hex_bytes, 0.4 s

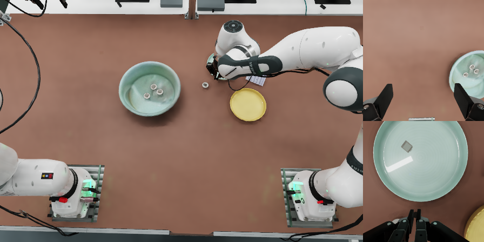R 174 986 587, -2 100 -1, 92 2 -38, 10. L -480 621 671, 5 100 3, 100 -5 0, 89. Camera 1038, -1 94 33, 100 1 0

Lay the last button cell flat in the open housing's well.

63968E89A7F38097FFFF5800800800800800800000
